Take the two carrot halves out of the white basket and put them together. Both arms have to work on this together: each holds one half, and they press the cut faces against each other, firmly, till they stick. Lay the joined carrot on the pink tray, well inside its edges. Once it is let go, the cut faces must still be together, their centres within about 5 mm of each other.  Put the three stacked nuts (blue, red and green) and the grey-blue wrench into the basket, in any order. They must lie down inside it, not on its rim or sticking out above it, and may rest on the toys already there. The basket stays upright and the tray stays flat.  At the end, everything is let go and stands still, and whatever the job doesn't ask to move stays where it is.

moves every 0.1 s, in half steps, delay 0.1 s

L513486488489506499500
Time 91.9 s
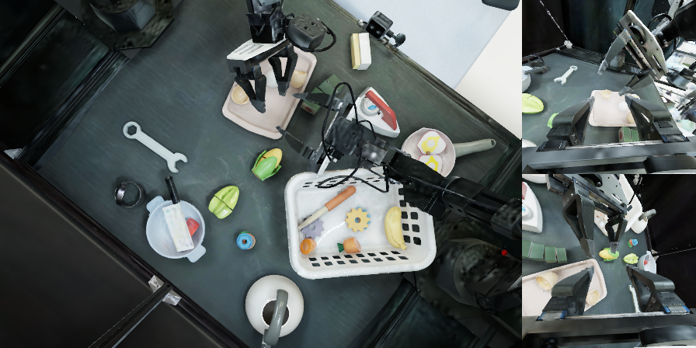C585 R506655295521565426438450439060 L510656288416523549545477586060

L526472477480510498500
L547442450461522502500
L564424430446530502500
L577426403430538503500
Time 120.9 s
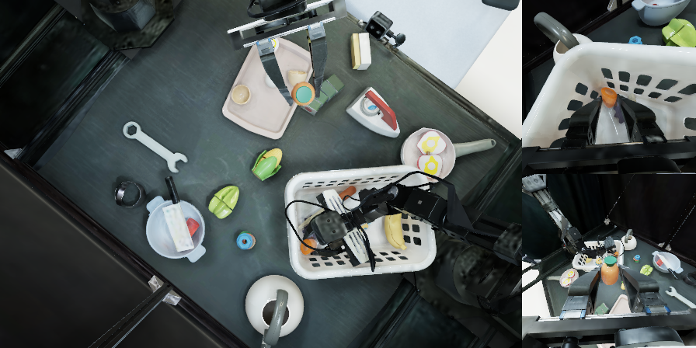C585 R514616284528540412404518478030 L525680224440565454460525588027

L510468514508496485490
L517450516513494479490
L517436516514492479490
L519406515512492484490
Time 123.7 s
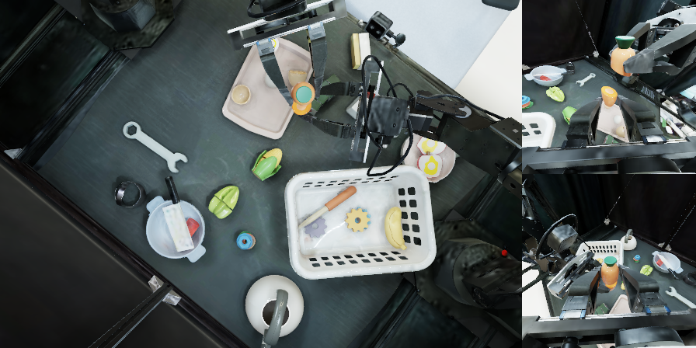C585 R514616284528540412404518478030 L516635285405525519510468594026

hold
hold
hold
hold
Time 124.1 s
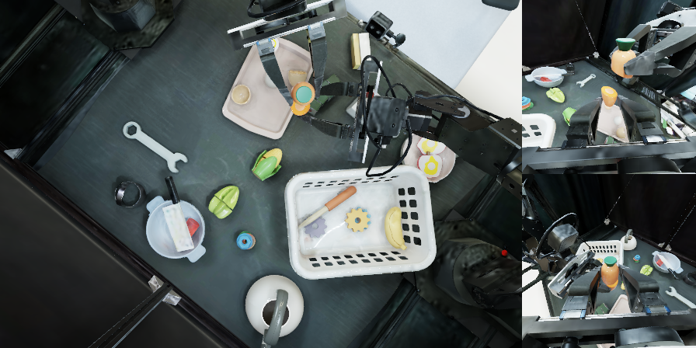C585 R514616284528540412404518478030 L515635285405524518510468594026

hold
R501520498496500501490
R502542493492500502490
R502550493495500504490
R503548495
R499538498
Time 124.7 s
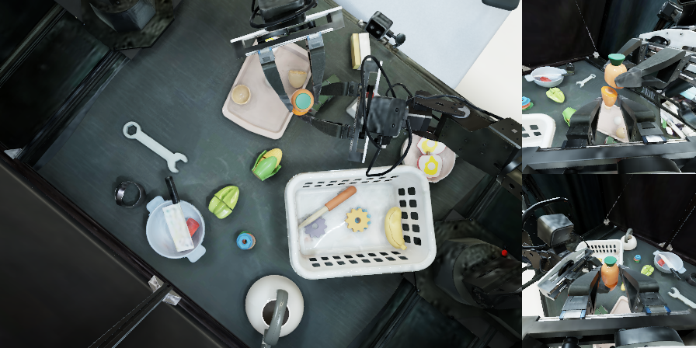C585 R515622283527537411404517478030 L515635285405524518510468594026

R498532499
R496528499
R496532501
R498526501 L501494502
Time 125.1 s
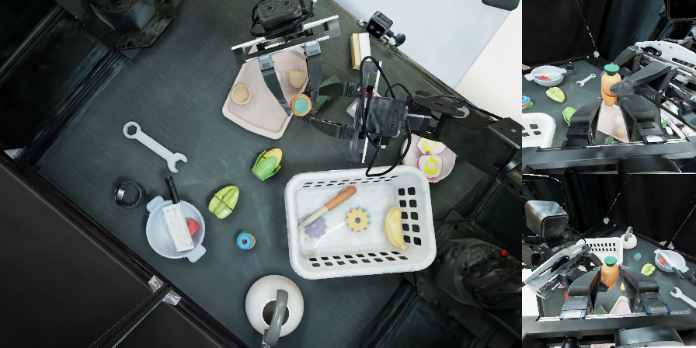C585 R514626283527537411404517478030 L515635285405525518510468594026

R496522501
R496526501
R494530502 L501496502
R494536502
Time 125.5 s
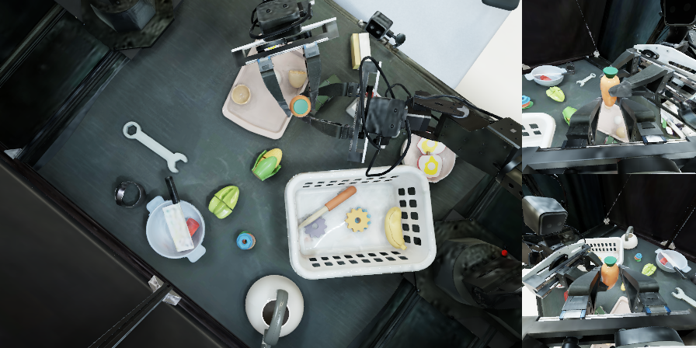C585 R514627283528535411404517477030 L515635285405525518509468594026

R494538502 L501494502
R494538502 L501494502
R492534502504500505490 L502496501
R494534502504500505490 L500494500
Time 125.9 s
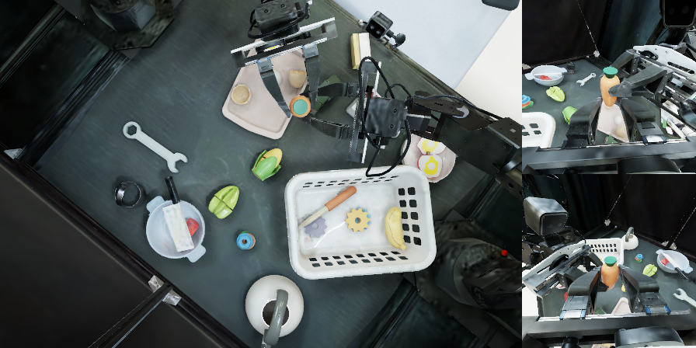C585 R514627283529534410405518477030 L515636285405525518509467594026

R492536502506502506490 L502496501
R495536504506502506490 L502496501
R495534504506502505490 L501494502
R492536502506502506490 L500496500
R492534502506502506490 L500496500
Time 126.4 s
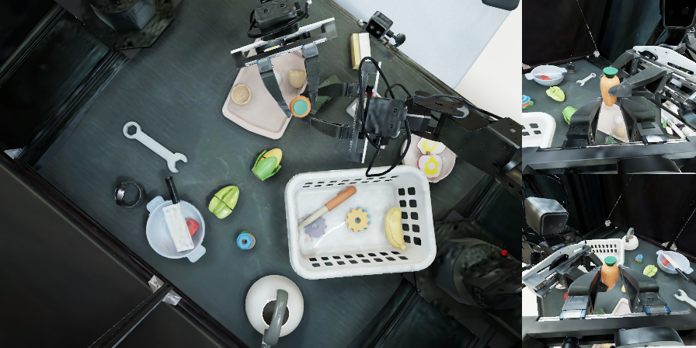C585 R514627283529533410405518476030 L515636285405525518509467594026

R494536502506500506490 L500496500
R492534502506502506490
R492536502506502506490
R494536502508502506490
R492534502508502506490
R496520501503500503490
R500502500500500500490
hold
R500510500
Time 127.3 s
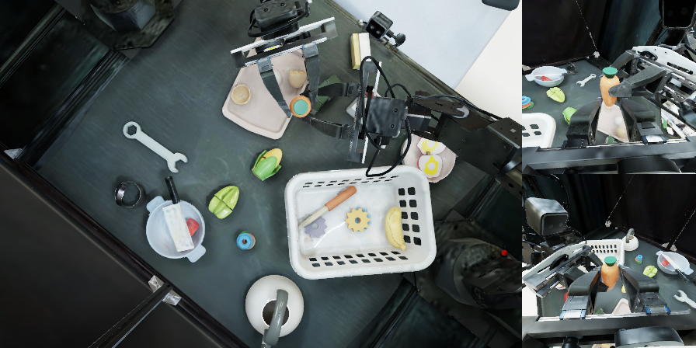C585 R514627283529532410405518476030 L515635285405525518510468594026

R498512499 L500498500500500500521
R500512500 L501498502500500500521
R500514500 L501500502501500498518
R498510501 L499508496
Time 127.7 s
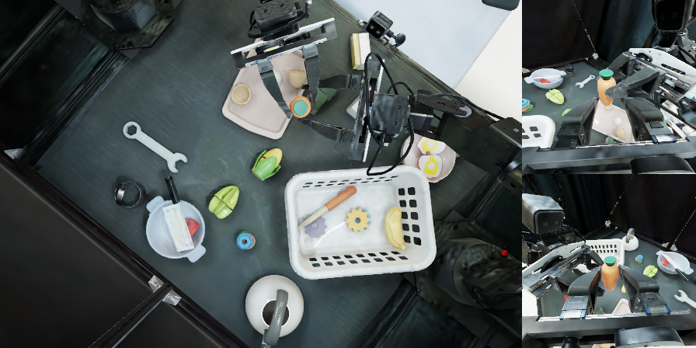C585 R514627282529533410405518476030 L516634286405523519511469594044

R498510501 L496508495
R498504501 L496506495
R499504502 L496504495
L519502492
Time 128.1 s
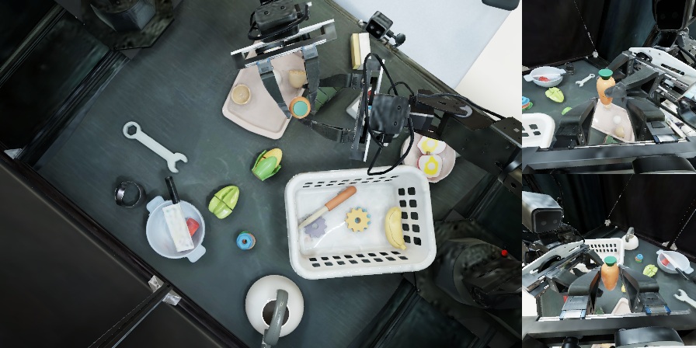C585 R514628282529533410405518476030 L516635286405525519511468594046

L545502490
L573500473491494499500
L587504457484490495500
L551506413458476477500
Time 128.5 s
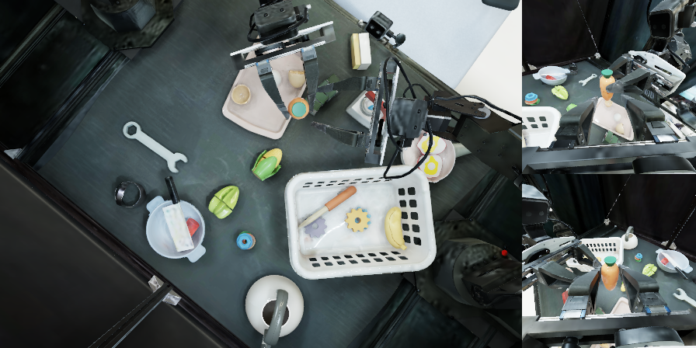C585 R514629282528534410404518477030 L523632282404524515507469595046

R502496499 L507506374436460463500
R492514515502494499490 L467514353431454440500
R482532529504490501490 L451524354436452421500
R473546542508488500490 L436540367454466403500
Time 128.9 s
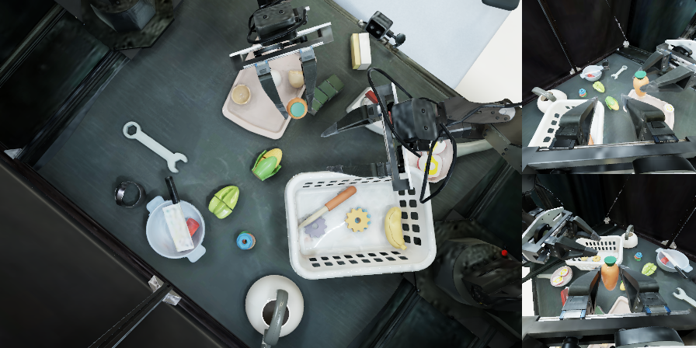C585 R513632283529535411405517475030 L523629263413546482484508598046

R471554549510486499490 L430556381467476393500
R471562549512486498490 L418572396491494390500
R473566548513486500490 L411582408508508389500
R476570545515486500490 L403598423532526407500
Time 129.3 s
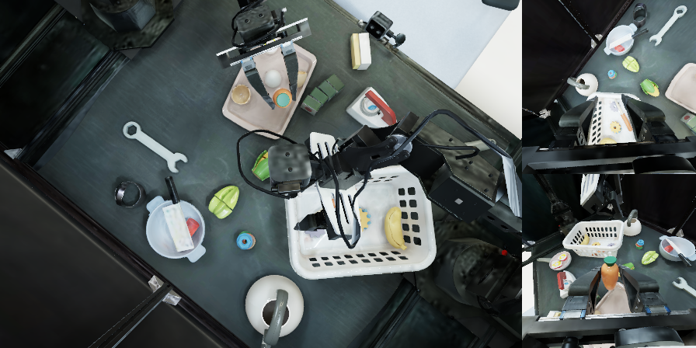C585 R508643291536542416407518469030 L508635241459583461491538592046

R478572544517486501490 L402606438547536423500
R484578543520488502490 L417618461548536445500
R486580538520490502490 L434630474542530460500
R495584533522492504490 L461628497529518479500
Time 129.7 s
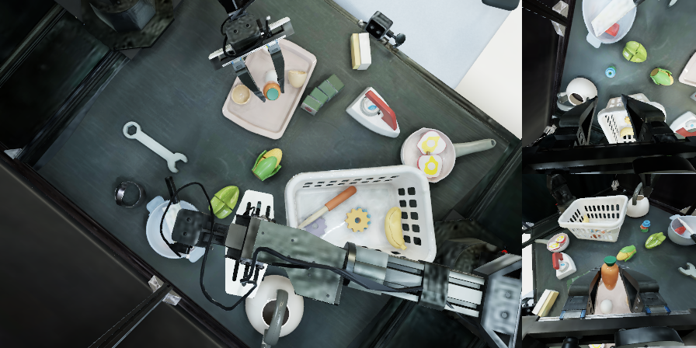C585 R505657299541551424409520464030 L490653227496599487523514596046

R499588530523494506490 L483622514515508489500
R498572521518498505490 L497592518508502498500
R500552513514500504490 L505572517
R497530505507500502490 L509546516
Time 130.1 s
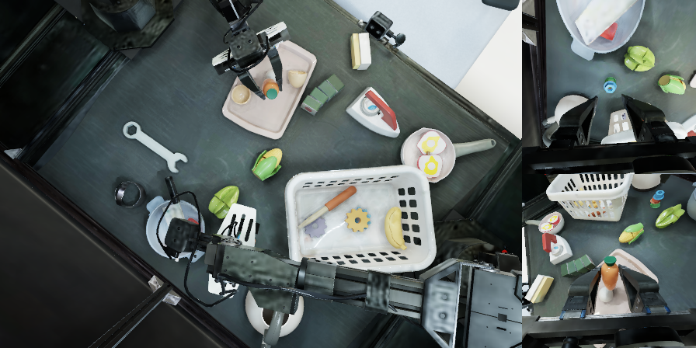C585 R505670304543560433410523463030 L486669226501600496528504596046

R498514501 L511532515
R497504497 L509520516
R495504497 L509518514
R494502495 L509518514
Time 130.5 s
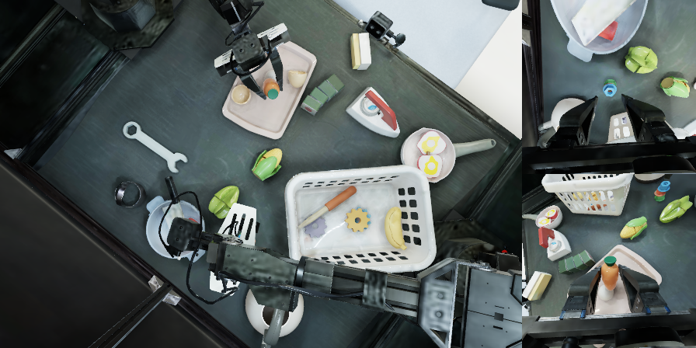C585 R506672304543562435410523462030 L486672226500600496528503596046

R494502495 L508512512
R494504495 L505508509
R497502497 L502504506
hold
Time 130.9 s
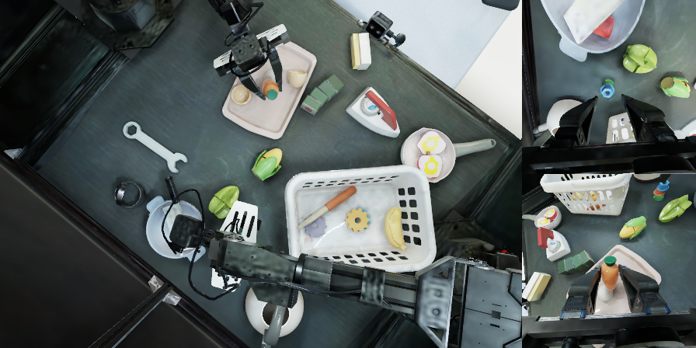C585 R505673304543562434410523463030 L486674227502600497529502596046

hold
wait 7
R495518491507506502490 L500516494
R491536484514512504490 L503532489
R492542480524518509490 L501542491
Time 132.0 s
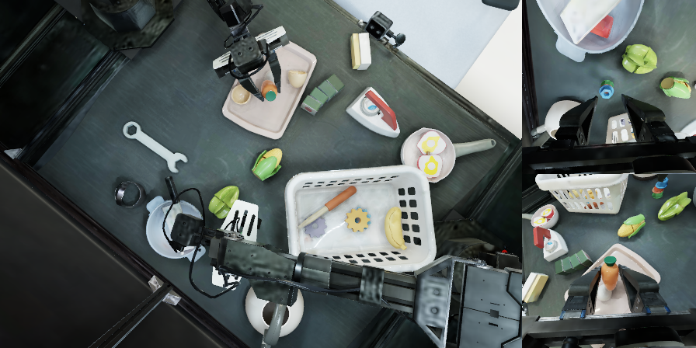C585 R504675303541564435409523466030 L487676227502600497529502596046

R495536478529520512490 L499544490
R504524484535518512490 L498542492
R505518490537518512490 L500542492
R505512496529516506490 L500528492
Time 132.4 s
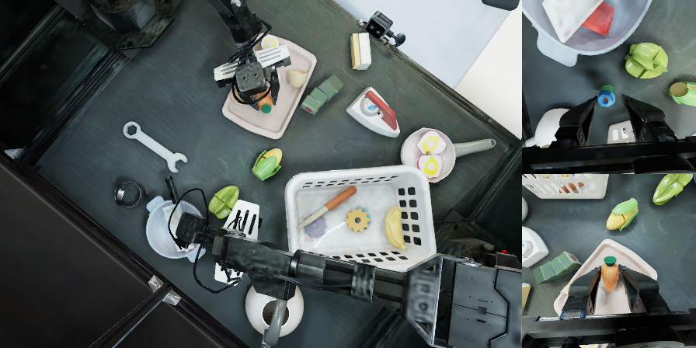C585 R502681300527577443404517477030 L487683227502600497530502595046

R506514498531516505490 L500524492
R506512498532514509490 L500522492
R508510500527512506490 L500518492
R507510502530512508490 L500508492
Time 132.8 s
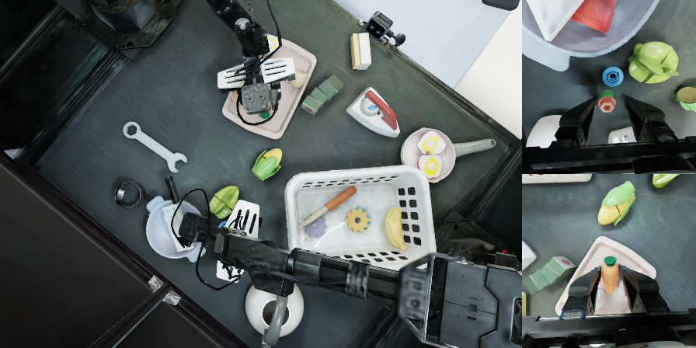C585 R501684299517588456402513488030 L487687227502600497530502595046

R510510499535512510490 L500506492
R509508495538514514490 L500506492
R507510496540514513490 L498504492
R508508498535510512490 L498504492
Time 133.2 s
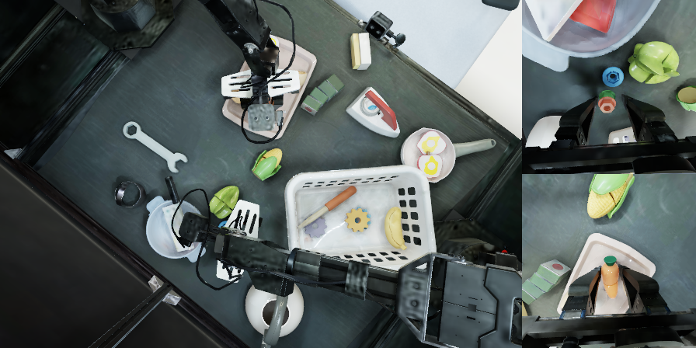C585 R500687298505596474400504496030 L487687227502600497530502595046

R510508499528508508490 L500506492
R508506500518506505490 L497506490
R506506500509502501490 L498506492
R506506500 L499506490
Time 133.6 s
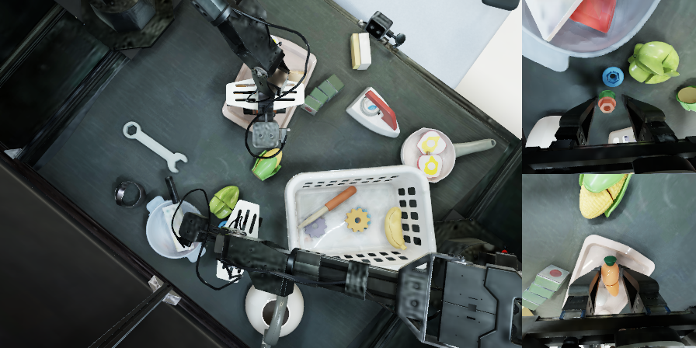C585 R500688298498599489400498501030 L487687227502600497530502595046

R508504500 L498504492
R506504500501500498515 L499506490499500498460
R506504500499500498515 L500506492500500500460
R508504500499500498513 L500504492498498501467
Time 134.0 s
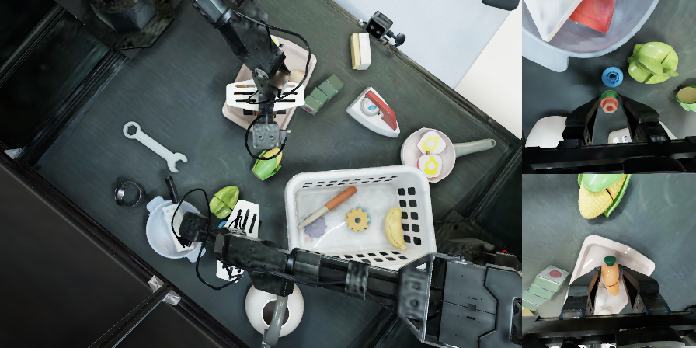C585 R500688298498599490400498502036 L487687228502600498530502595033

R508496500 L499504490498498501468
R508496500 L499504490500498500468
R506496498 L499504490500498500468
R504496501 L499504490
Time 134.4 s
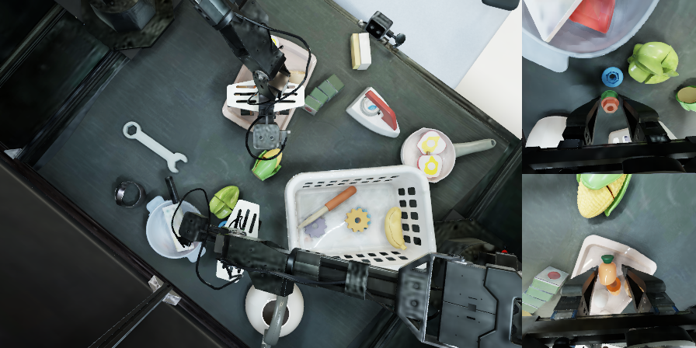C585 R501689298498599490400498502043 L487687228502600498530502595033

R504496501 L499504490
R502496499 L499504490
R502496501 L499506490
R502496499 L500504492
R504496501 L499504490
R504496499 L499504490
L499504490
R503496497 L499504490
R501496498 L499504490
L499506490
L499504490
L499506490
L499504490
L499504490
L499506490
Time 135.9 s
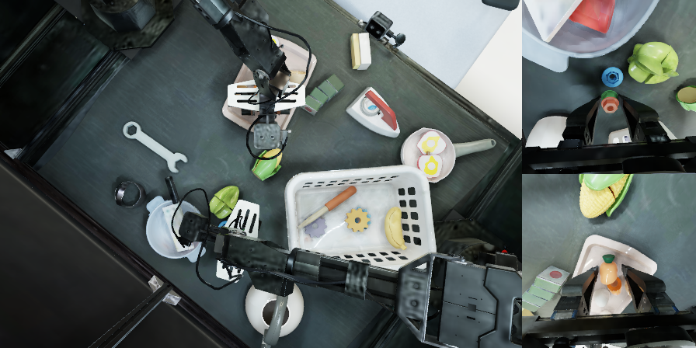C585 R501689298498599490400498501043 L487687228502600498530502595033

L499504490
R502478499 L499484490
R502456499 L499464490
R504442511502496506500 L499424490
R503442524504490511500 L491384492
R502462547508482525489 L491352492500500506490
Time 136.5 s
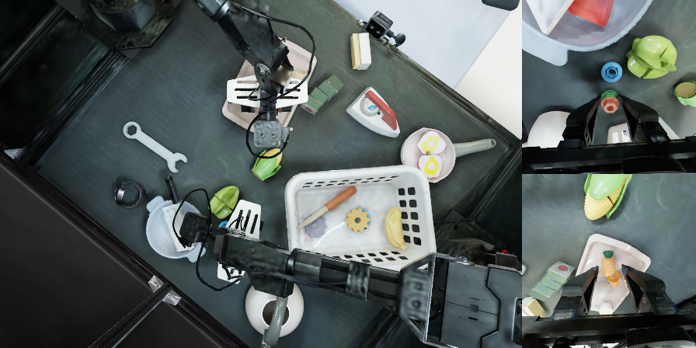C585 R501681299497599490400497502043 L488683227505600497530501595033

R502480566511474534489 L494340494500502508490
R498494563510476533492 L525346492500518506490
R496506549508480527500 L551354490500532506490
R495508525505490517500 L591388491500554508490
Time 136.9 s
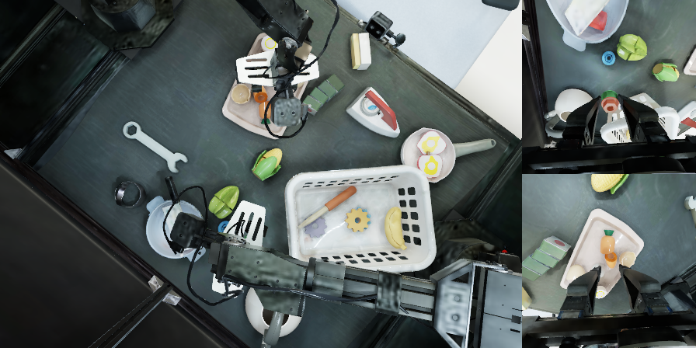C585 R502676309482598494402482489033 L491661227505600497536501593033

R497510509503494510500 L625424493502568506490
R496512501502496506500 L644460493501576504490
R498514501 L651478494501580504490
R496512501 L654492490501580502490
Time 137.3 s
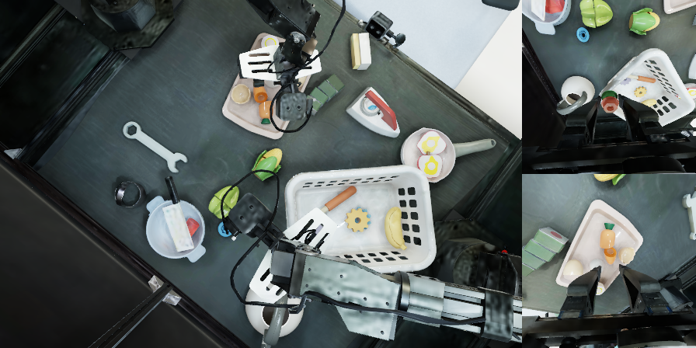C585 R502676310479598494403478487032 L511649227502600497572501569033

R496512501 L654496490501580502490
R499510502 L648510492501576502490
R499506502 L642524492500574500490
L603560494500554500490
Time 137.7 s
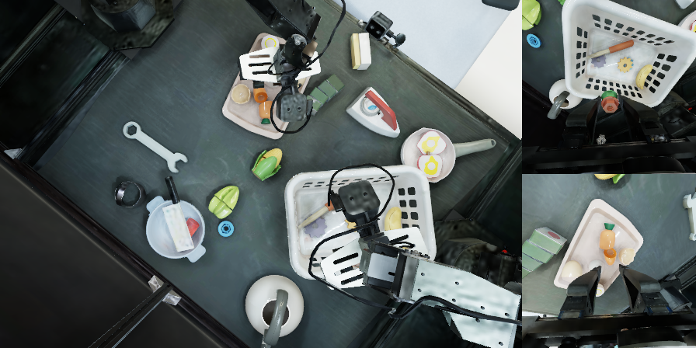C585 R501677310477597495404477486032 L538649228499600498597501525033

L567590494499534498490
L531610499499514498490
L513612500
L504602501
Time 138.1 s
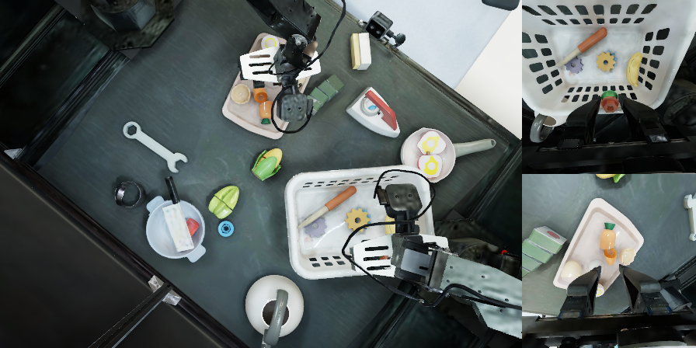C585 R501677310477597495404476485032 L549663228498600498600502506033

L504590499
L503566497
L503546497
L505528496
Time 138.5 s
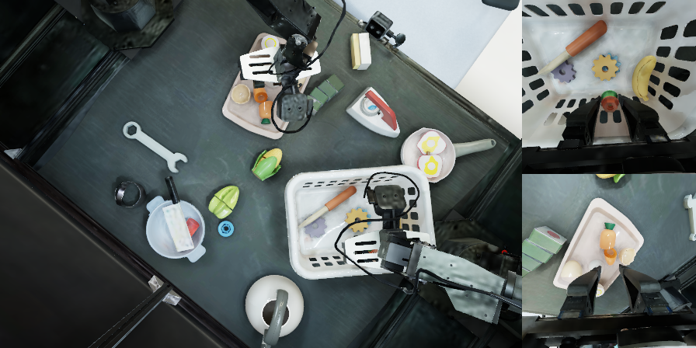C585 R501677311477597495404476485032 L549676228498600498600503505033

L505516496
L506510498
L506510498
L504508499
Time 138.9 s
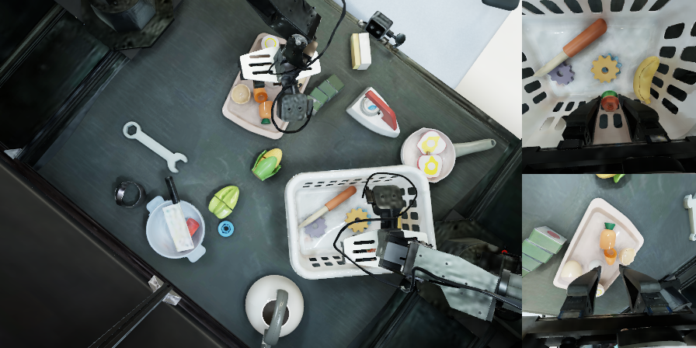C585 R501677311477597495404476485032 L549678228497600498600503505033

L505508496
L504506499
L504504499
hold
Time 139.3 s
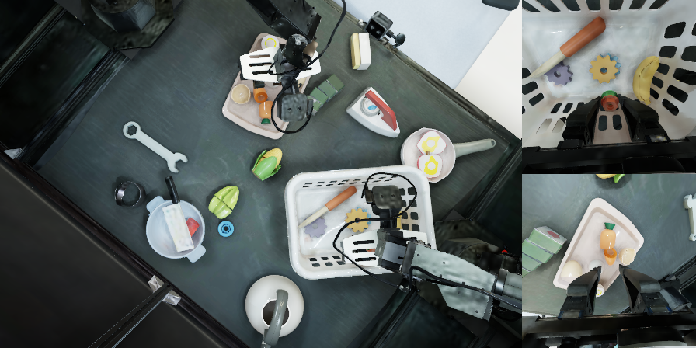C585 R501677311477597495404476485032 L550679228499600498600501505033

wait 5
R498510501493506496500 L499514504
R496520499488510493500 L500526508
R492528500490508495500 L502532508
R492530500494504495500 L500528506
